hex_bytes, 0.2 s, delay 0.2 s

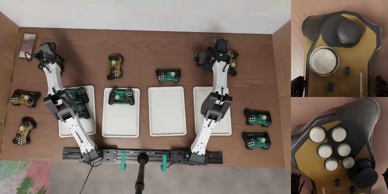R 391 1108 419, 8 94 34, 21 -34 92, 91. L -539 1112 378, -48 86 19, 51 10 85, 79. Camera 1147, 1 99 17, 100 -1 0

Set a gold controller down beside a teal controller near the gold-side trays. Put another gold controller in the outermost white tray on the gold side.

8067FD80280080080000080080080080080080025D
